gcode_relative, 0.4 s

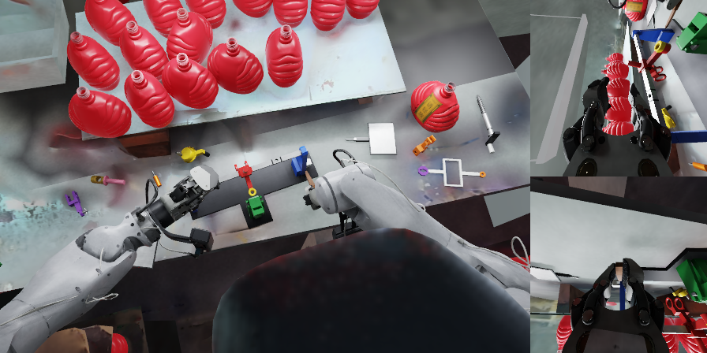R 406 -163 40, 23 3 -97, -12 99 0, 12. L 460 70 192, 39 -92 -6, -8 3 -100, 31. Camera 163 35 1042, 31 -8 -95, -26 -97 0

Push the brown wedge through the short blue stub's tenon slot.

T1 G91 G1 X-2.0 Y-0.2 Z-1.1 A0.1 B0.5 C0.0 S0.0
T2 G91 G1 X0.0 Y0.0 Z0.0 A0.0 B0.0 C0.0 S32.2
